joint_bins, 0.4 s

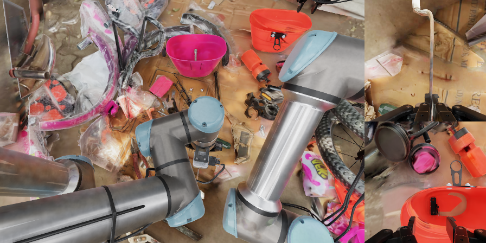R joints 69 -37 29 -82 -90 -12, 816 -475 217, -1 0 -100, 16 99 0, 50. L joints 19 -91 128 -128 -90 -63, 259 -49 100, 2 -2 -100, 14 99 -2, 6. Camera 84 -6 764, 39 4 -92, 2 -100 -3

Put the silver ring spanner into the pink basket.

128 128 128 128 128 128 146 129 127 128 128 128 131 0
